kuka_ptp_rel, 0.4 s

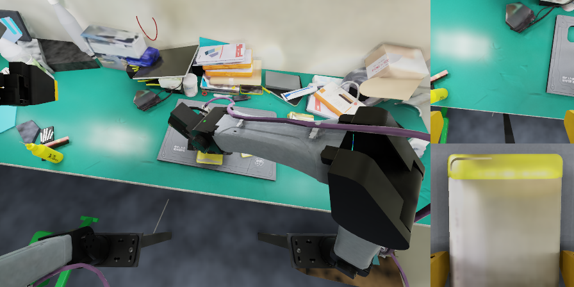R joints 54 121 86 -42 21 56, 310 14 38, 42 -3 -91, -8 -100 0, 84. L joints 12 76 97 -82 7 11, 276 347 313, 49 -3 -87, -2 -100 2, 92. Camera 58 1 552, 43 0 -90, 1 -100 0

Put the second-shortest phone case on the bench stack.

R: PTP_REL {A1 -11.60, A2 -13.66, A3 -15.26, A4 3.55, A5 -3.10, A6 -10.26}
R: GRIP(71.5)
L: GRIP(93.0)
